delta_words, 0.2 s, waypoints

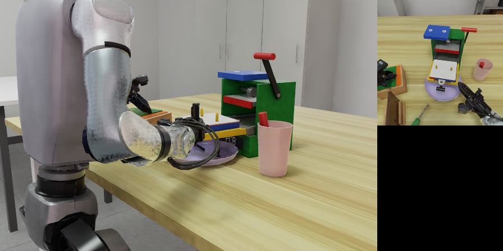R 23 184 821, 29 1 96, 2 100 -1, 8. L -122 204 1106, 71 68 16, -16 -6 99, 23. Camera 291, 0 22 97, 100 0 0

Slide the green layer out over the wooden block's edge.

R right 1 up 3 near 1 tipaway 1 close 1 L left 17 down 4 away 9 ccw 1 tipleft 1 open 1
